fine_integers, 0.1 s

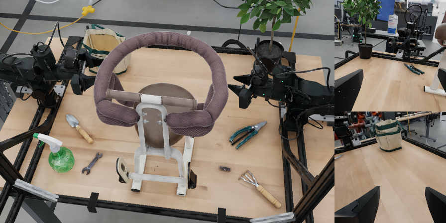R 71 -232 144, 38 89 -23, 90 -42 -13, 47. L 17 219 211, 17 -99 2, -98 -16 12, 80. Camera -750 -133 1055, 59 10 -80, 14 -99 -3
7071,-23166,14407,-17447,-9913,-12660,4700,1714,21935,21122,13591,-10126,12504,7980

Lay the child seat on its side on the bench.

4516,-22827,14280,-16395,-13213,-13187,4558,1805,20947,22386,12756,-11211,12858,7980
